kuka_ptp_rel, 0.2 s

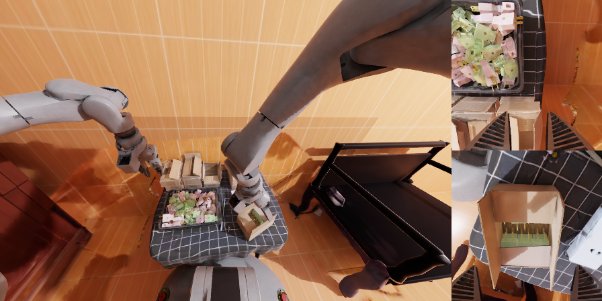R joints 79 0 -136 -127 74 -56 20, 383 -149 128, 22 -36 -91, 86 51 0, 118. L joints -36 84 80 -116 15 -49 -78, 471 329 227, 26 0 -97, -15 99 -4, 46. Base. Camera 39 22 650, 84 -2 -55, 0 -100 4

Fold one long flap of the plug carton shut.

R: PTP_REL {A1 -1.08, A2 0.23, A3 -0.39, A4 0.60, A5 -0.16, A6 0.10, A7 -0.51}
R: GRIP(119.2)
L: GRIP(45.7)
